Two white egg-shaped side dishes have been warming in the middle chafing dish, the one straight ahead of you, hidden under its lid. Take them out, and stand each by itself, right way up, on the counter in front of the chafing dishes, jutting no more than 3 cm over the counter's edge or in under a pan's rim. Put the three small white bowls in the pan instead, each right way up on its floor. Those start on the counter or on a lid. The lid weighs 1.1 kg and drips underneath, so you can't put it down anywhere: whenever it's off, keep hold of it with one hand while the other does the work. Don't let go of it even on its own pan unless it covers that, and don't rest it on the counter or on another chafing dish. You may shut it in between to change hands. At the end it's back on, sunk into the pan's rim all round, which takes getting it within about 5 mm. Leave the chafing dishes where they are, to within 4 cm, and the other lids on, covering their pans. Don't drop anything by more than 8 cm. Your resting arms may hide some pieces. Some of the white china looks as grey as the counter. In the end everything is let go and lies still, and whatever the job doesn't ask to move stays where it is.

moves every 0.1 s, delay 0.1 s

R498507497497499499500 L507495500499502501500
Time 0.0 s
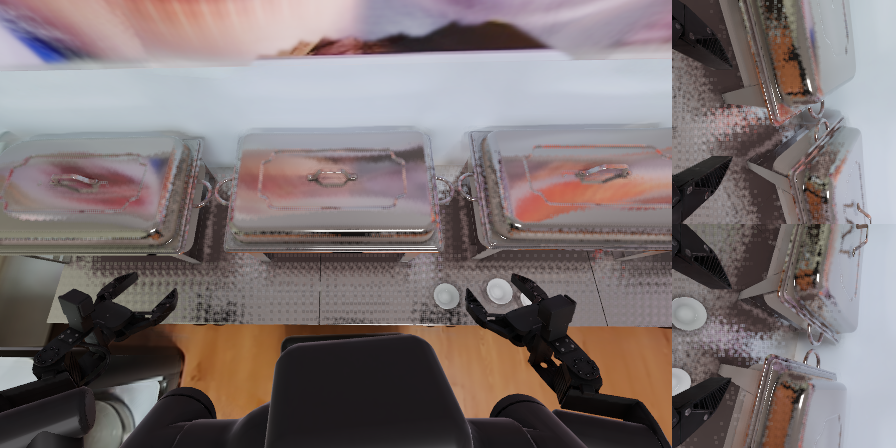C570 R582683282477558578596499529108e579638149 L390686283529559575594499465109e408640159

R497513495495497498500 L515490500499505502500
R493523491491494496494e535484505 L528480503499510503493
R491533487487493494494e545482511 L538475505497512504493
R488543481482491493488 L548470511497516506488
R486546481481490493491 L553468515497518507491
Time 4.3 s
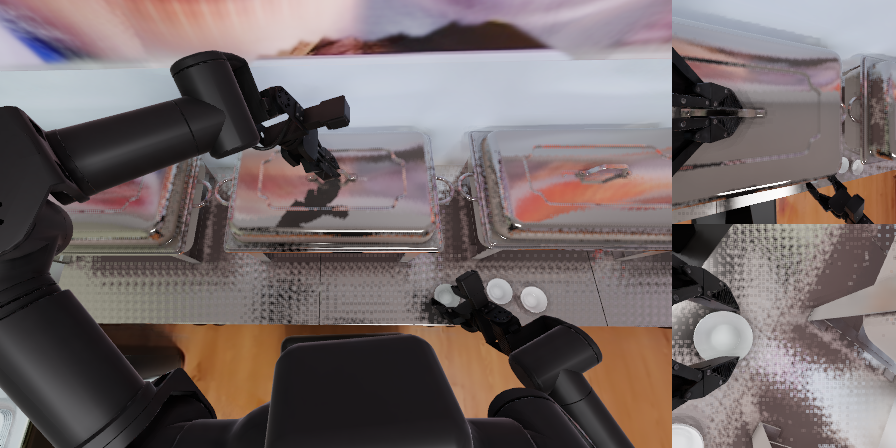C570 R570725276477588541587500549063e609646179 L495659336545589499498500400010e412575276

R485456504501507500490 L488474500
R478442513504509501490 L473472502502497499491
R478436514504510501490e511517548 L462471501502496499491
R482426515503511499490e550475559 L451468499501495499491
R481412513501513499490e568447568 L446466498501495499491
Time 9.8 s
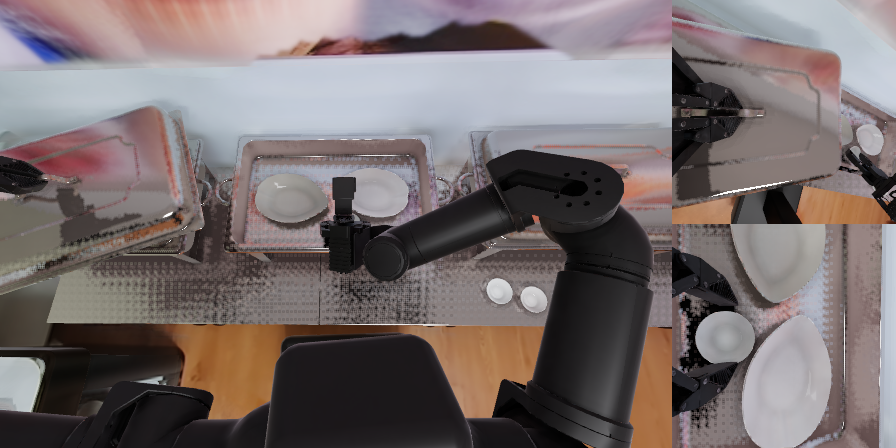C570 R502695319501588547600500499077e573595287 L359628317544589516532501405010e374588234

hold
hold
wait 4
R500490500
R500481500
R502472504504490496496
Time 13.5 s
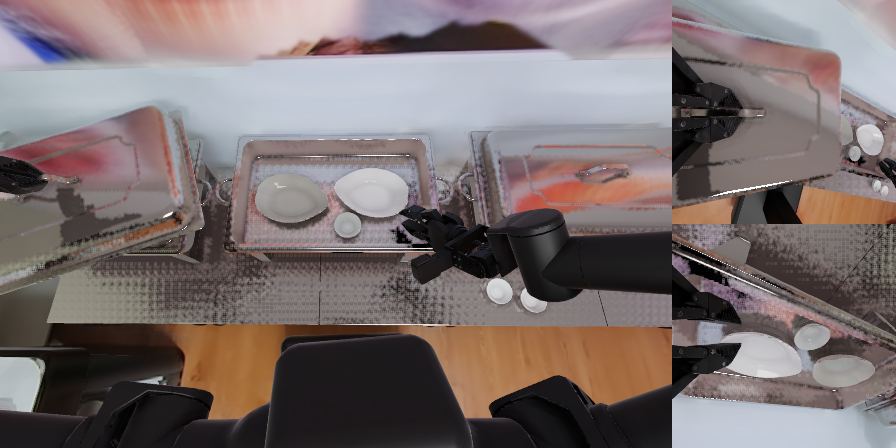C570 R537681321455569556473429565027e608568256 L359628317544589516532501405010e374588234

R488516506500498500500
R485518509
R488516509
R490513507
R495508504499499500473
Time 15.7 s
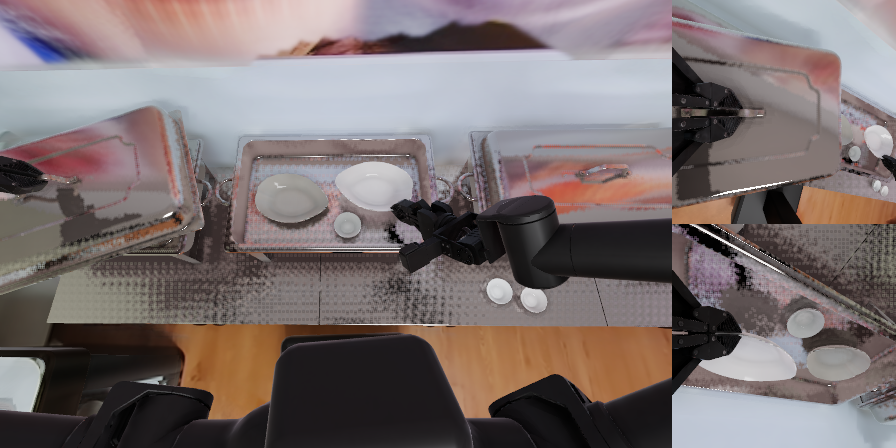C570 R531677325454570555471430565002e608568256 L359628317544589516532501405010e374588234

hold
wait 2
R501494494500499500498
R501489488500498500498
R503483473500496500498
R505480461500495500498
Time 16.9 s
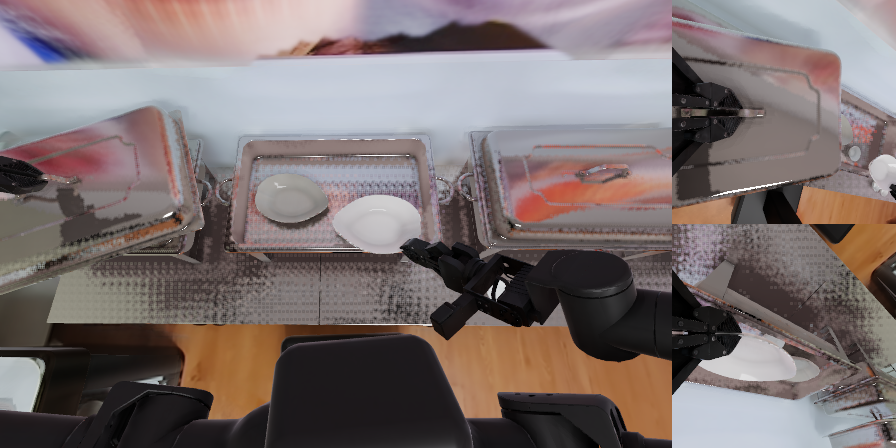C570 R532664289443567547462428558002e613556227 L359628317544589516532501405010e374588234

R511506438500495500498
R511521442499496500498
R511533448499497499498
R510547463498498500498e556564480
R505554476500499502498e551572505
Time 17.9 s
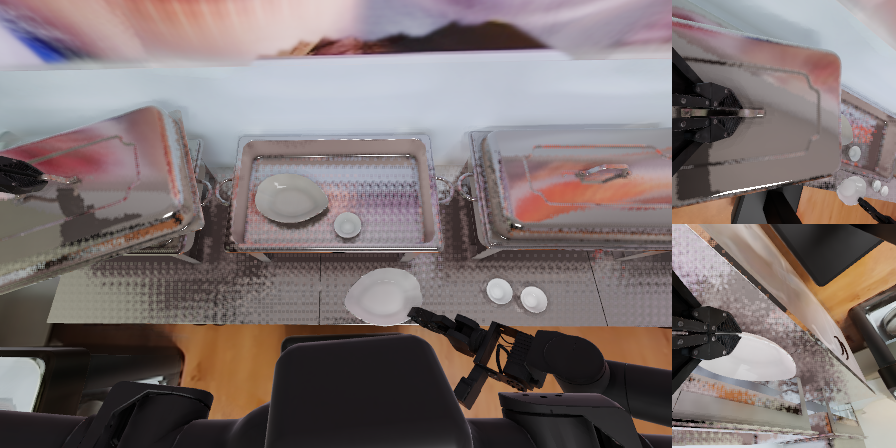C570 R540707264434566536452426547002e631594219 L359628317544589516532501405010e374588234

R502545506
R500532501
R500524499
R499513498500500500518
R499506498499500500518
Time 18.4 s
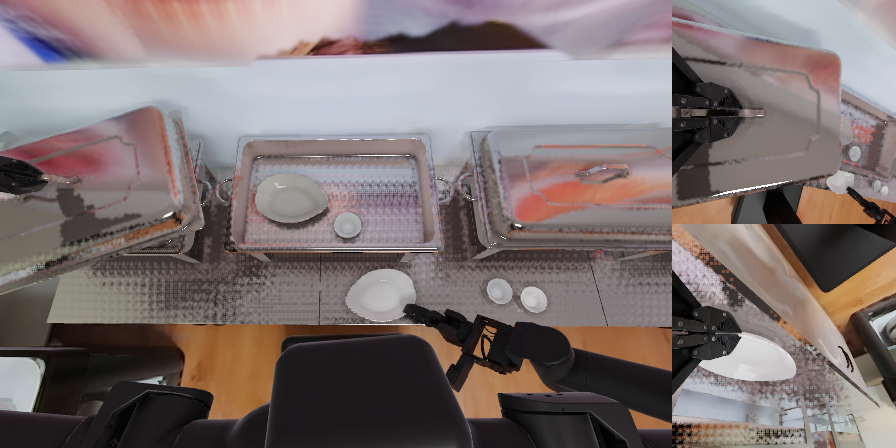C570 R540722266433565536452425546005e632612218 L359628317544589516532501405010e374588234

R500502498499500500515
R502502499499500499506
R502502499
R502502499
R501501499
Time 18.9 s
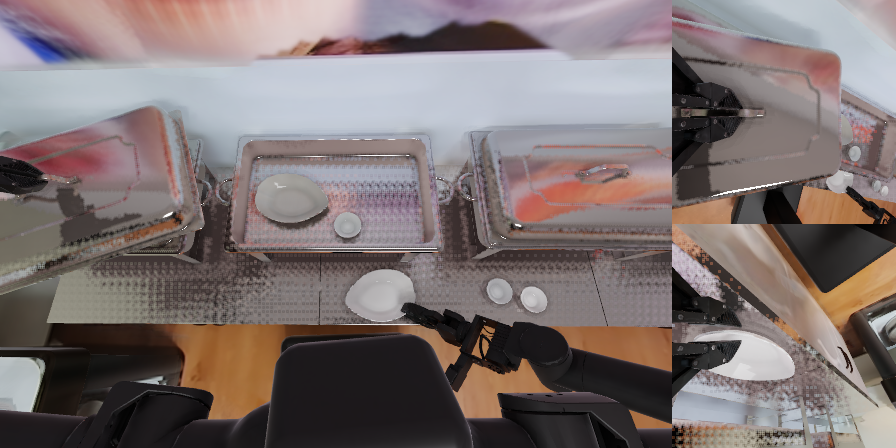C570 R540722266433565536452426546019e632613218 L359628317544589516532501405010e374588234

hold
hold
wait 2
R507494496
R513488493
R520487492498502500500
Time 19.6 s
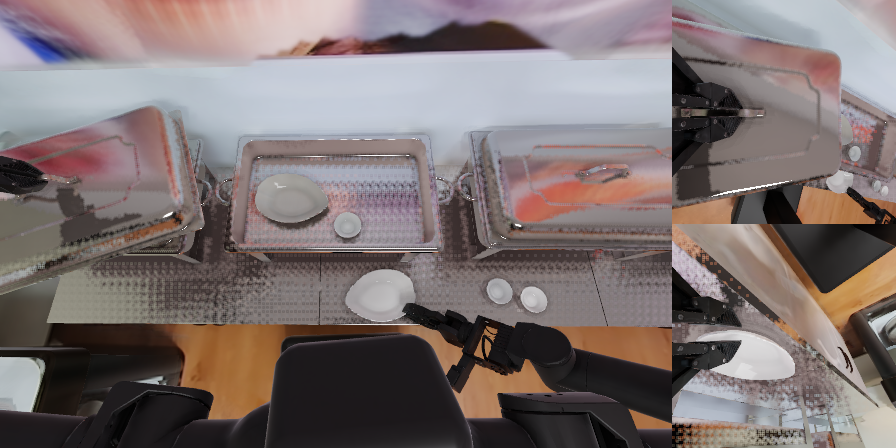C570 R543719265433566536452426546019e632608218 L359628317544589516532501405010e374588234

R523488493496505501500
R532493498490511501512
R540497504485517502512
R550498510483522503521
R555498511481524503515
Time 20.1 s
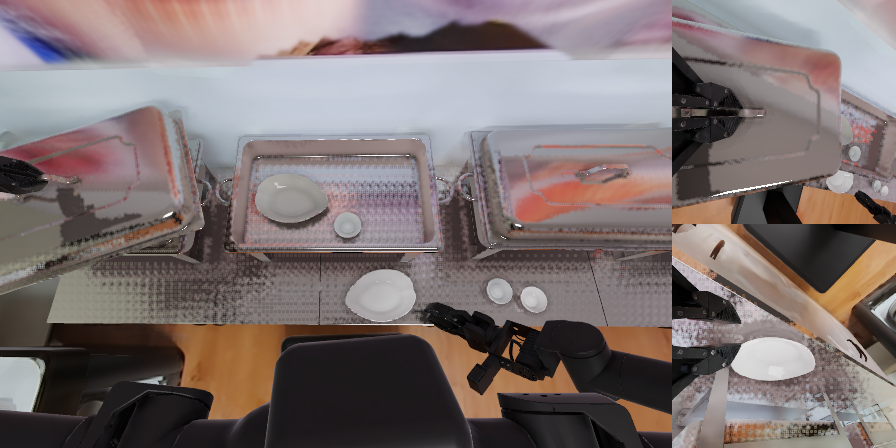C570 R560716265440571537470437572033e631594220 L359628317544589516532501405010e374588234

R558498512480525502522
R558497512480525502516e494476508
R557496511481524502522e494479509
R557497509480524502516
R557497510480525503522
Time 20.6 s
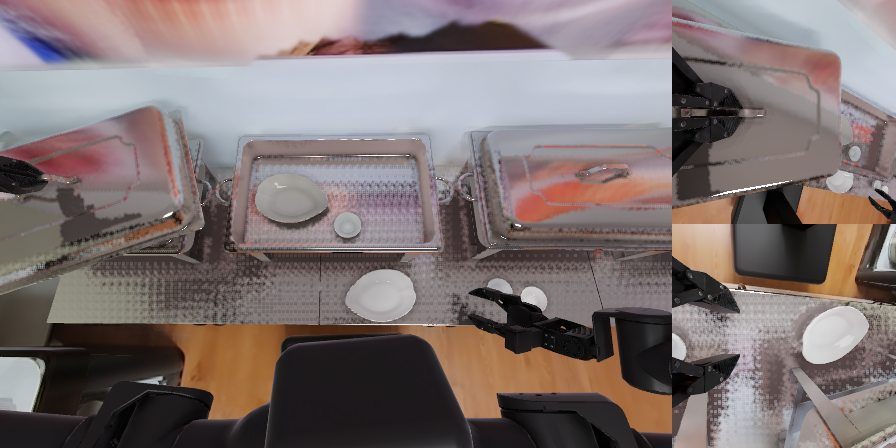C570 R589715270452581533514470594064e629584222 L359628317544589516532501405010e374588234

R557496511481525503515
R550497510483521502518
R542497509486517501512
R528499507491512501510
R518501505495507500505
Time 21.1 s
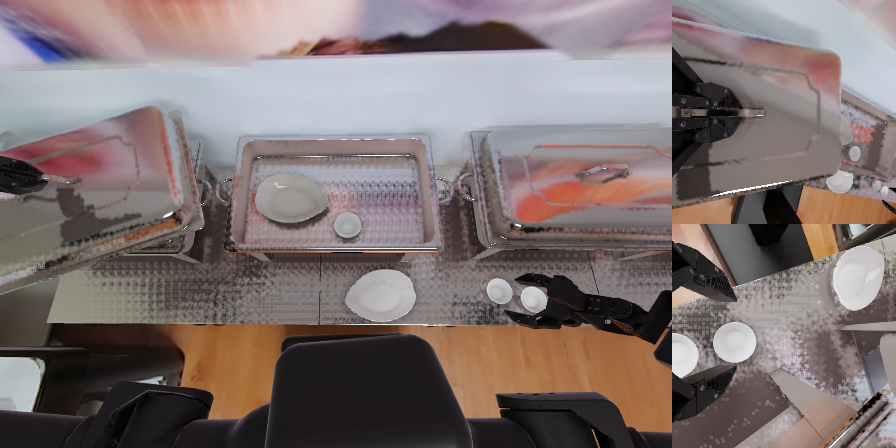C570 R612713275459588525548498588087e628580224 L359628317544589516532501405010e374588234

R508502502497503500500
R501502501
hold
hold
hold
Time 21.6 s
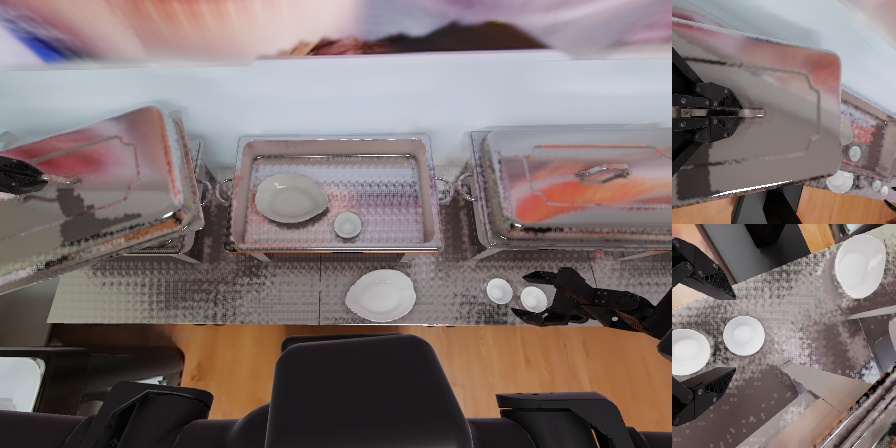C570 R613714275459588523550500586089e628582224 L359628317544589516532501405010e374588234

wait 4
R497507502
R493514504
R487523506
R485529508
R486525507501500501495
R489518506501500501495
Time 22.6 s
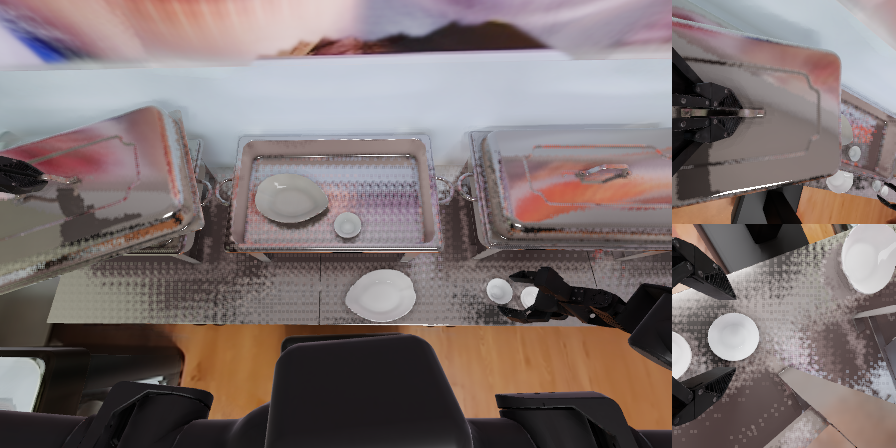C570 R608725278459588524550500586089e630590224 L359628317544589516532501405010e374588234

R495509503500500500466
R497503502500500500468
R499500501500500500476
R499499499500500500491
R499493498500500500491
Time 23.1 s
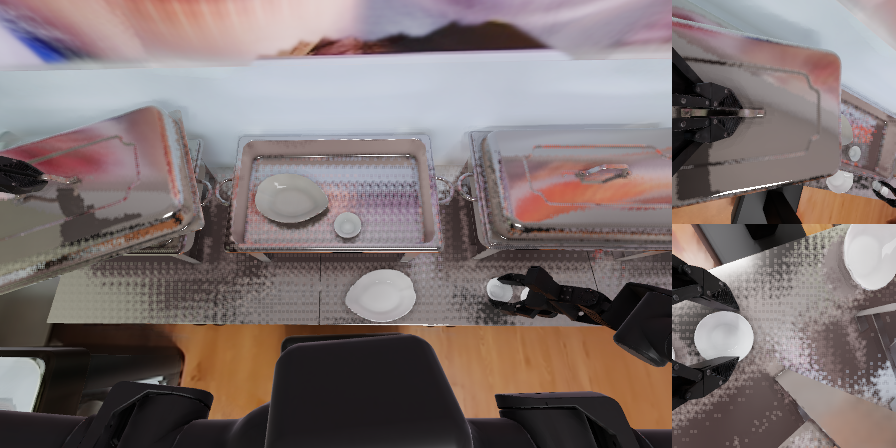C570 R607727279460588524551500586063e631592223 L359628317544589516532501405010e374588234

R499486497500500500491
R500477498
R500471497
R501475498
R501482498
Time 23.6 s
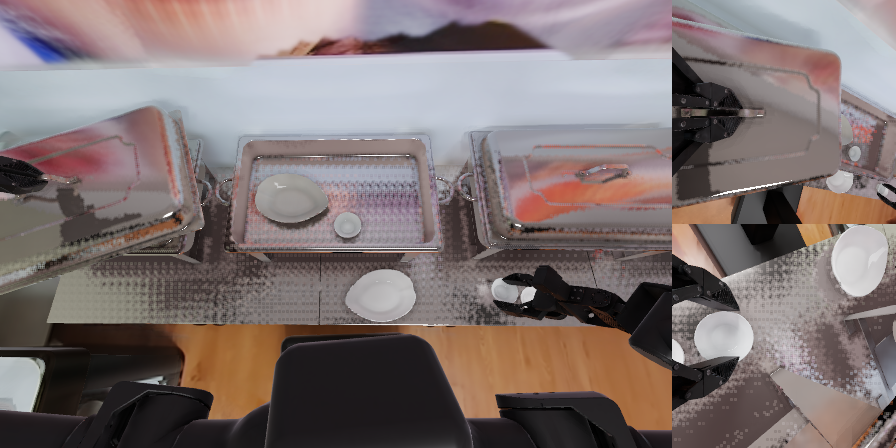C570 R607717277460588524551500586063e629584224 L359628317544589516532501405010e374588234

R500490499
R500496500
hold
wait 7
R492493499
R484486498
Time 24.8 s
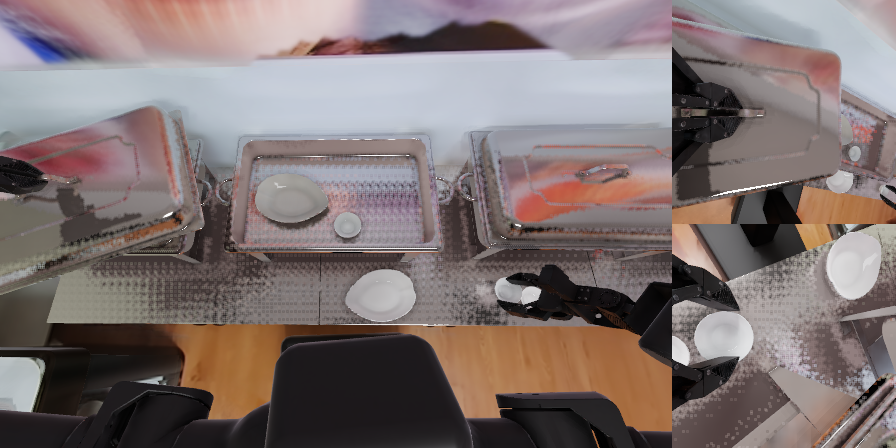C570 R606714277460588524551500586063e626578225 L359628317544589516532501405010e374588234

R471474499
R462465499
R455455503
R454451505
R455447510
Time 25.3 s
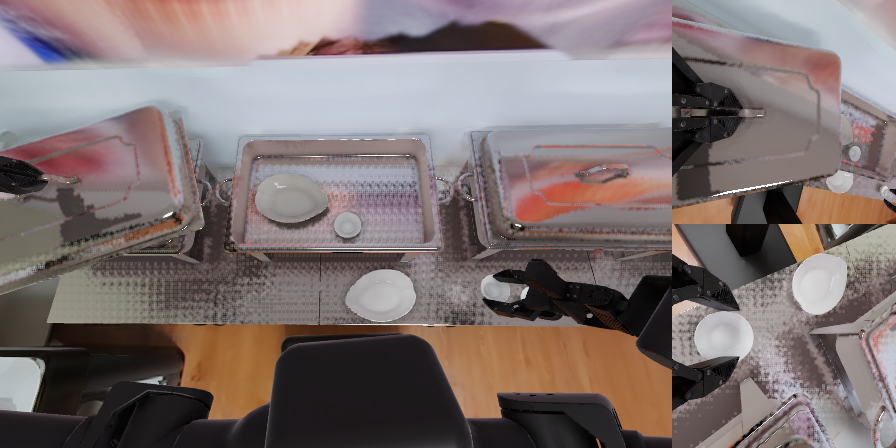C570 R587695277459588524552501586063e617561225 L359628317544589516532501405010e374588234

R457446513
R457450523
R457455530
R454468539
R453478546
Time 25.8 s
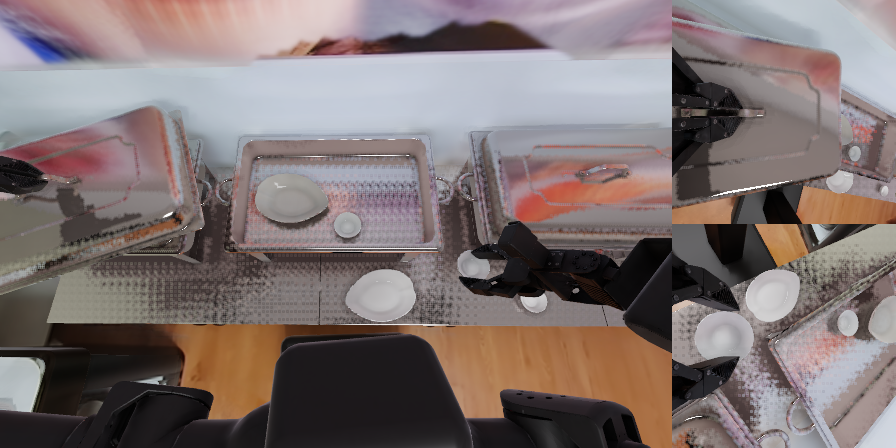C570 R565672290460588525553500585063e601545228 L359628317544589516532501405010e374588234

R452491549
R452500550e486509550
R452511548e485516556
R450516549
R457527542
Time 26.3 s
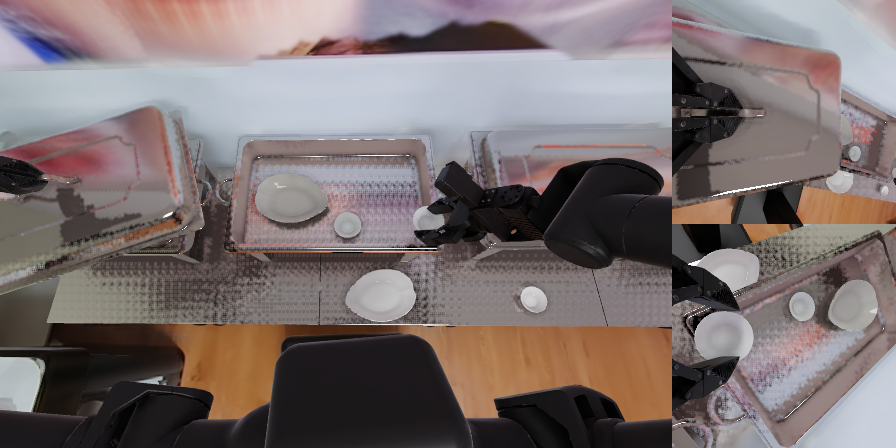C570 R541672317460588525552499586063e591548249 L359628317544589516532501405010e374588234

R462535536
R476542522
R486545510e498536534
R496538501e505530522
R498527499
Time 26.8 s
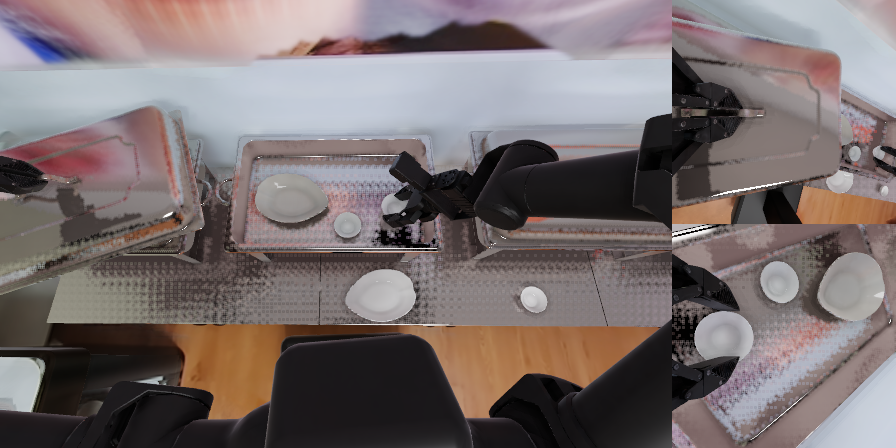C570 R531690327460588524551499586063e583560269 L359628317544589516532501405010e374588234

R499514500500500501515
R499506500500500501515
R500501501500500500513
R501500501500500500505
hold
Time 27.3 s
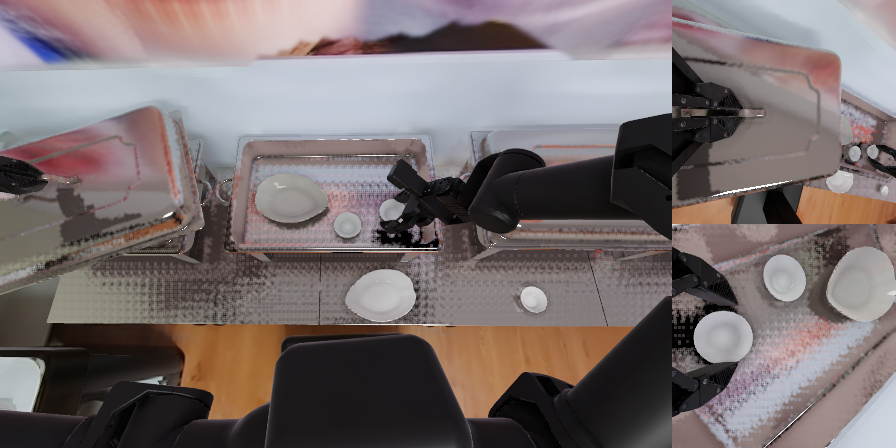C570 R530694327459588524551500586077e584564271 L359628317544589516532501405010e374588234

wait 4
R500492500
R500483500
R493480500503497500500
R487484499507493500500
R475486496513486499488
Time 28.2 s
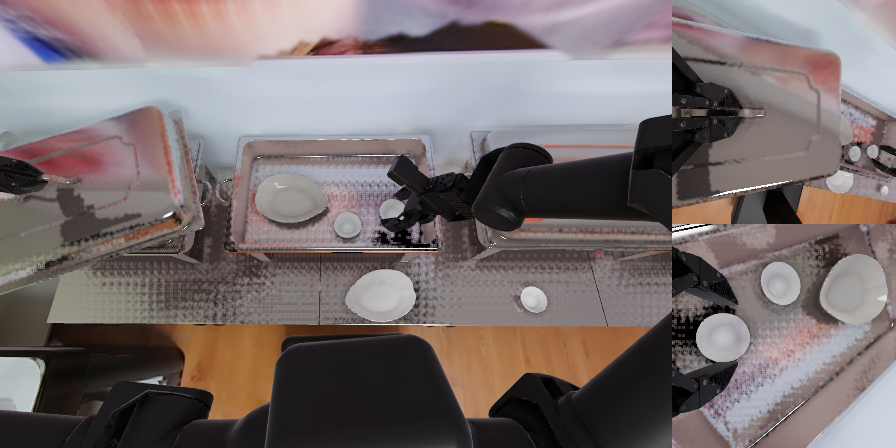C570 R528688327458587526546496589077e584561269 L359628317544589516532501405010e374588234

R467486494517481498488
R461484492518477498481
R460483492519476498487e496498501
R459484492520476498482e496501503
R458486491520477499487
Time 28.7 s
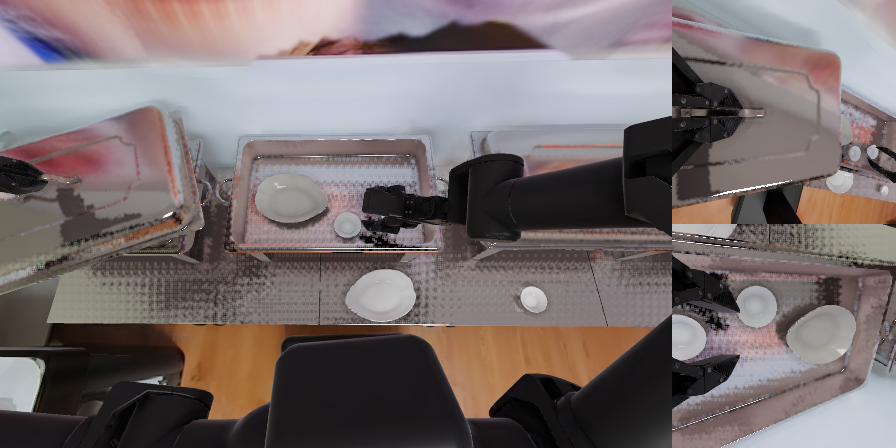C570 R510679325449578536508462592055e580559270 L359628317544589516532501405010e374588234

R457494489520476498482
R456500487519476498487
R460506487517478498484e488517516
R464508489516480498489e494521516
R473507493511487500491
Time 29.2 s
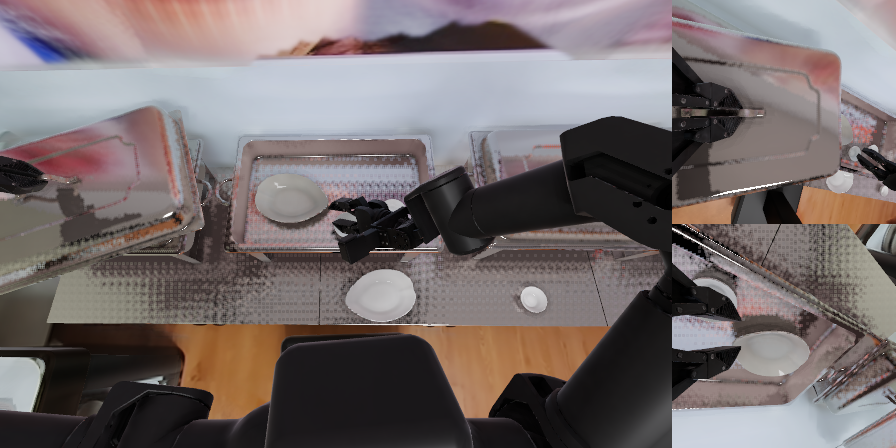C570 R489678320436567539471433568031e573563274 L359628317544589516532501405010e374588234

R481507495507491500495
R491505498503496499500
R497502499e505506502
Re508505501
hold
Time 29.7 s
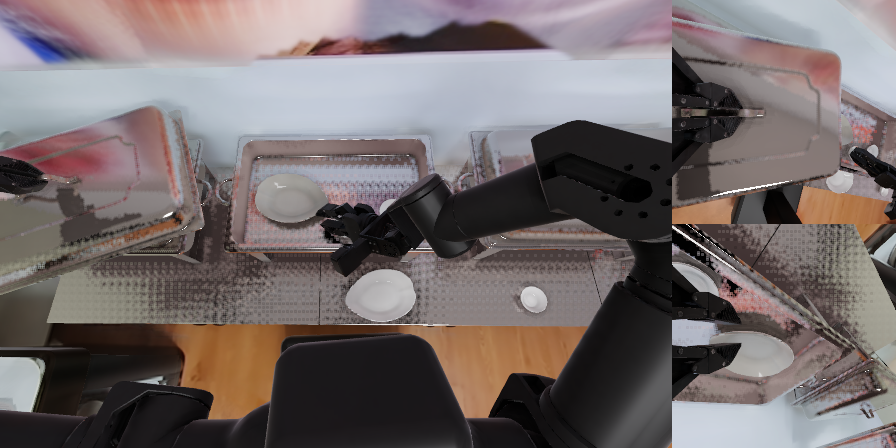C570 R485680320434565538466429562027e572567277 L359628317544589516532501405010e374588234

R499501498
R500501498
hold
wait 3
R495505502
R489510503500501500500
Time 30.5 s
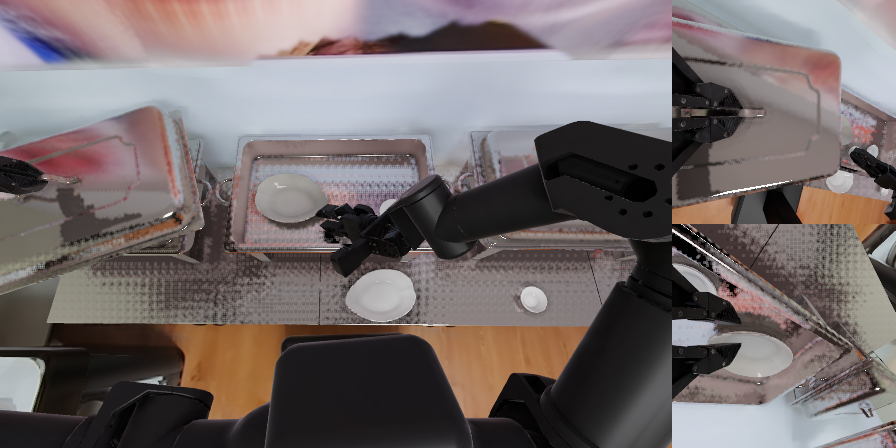C570 R484681319434565538466430562027e572569279 L359628317544589516532501405010e374588234

R482515506500502500500e496523513
R479518507500502501500e497530514
R482515506
R486513506
R491507504500500500473
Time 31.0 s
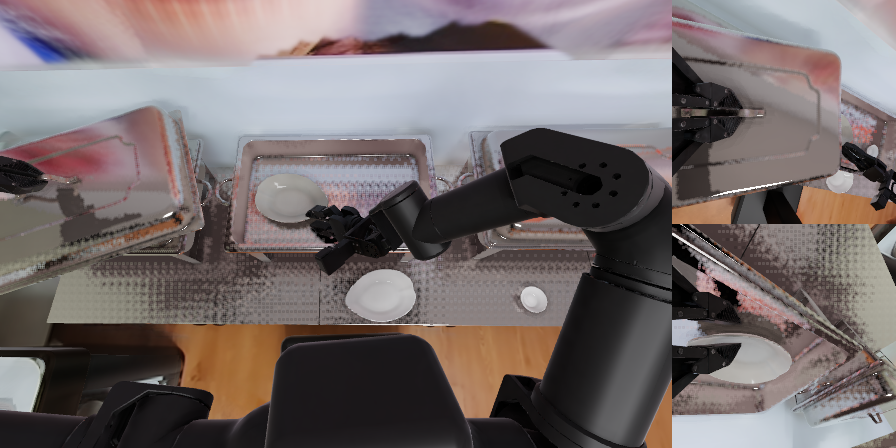C570 R476688322434564539468429563027e570578283 L359628317544589516532501405010e374588234

R496503502500500500473e510513503
R499499501500500500483e515512501
R500500499
R500494499
R500487499
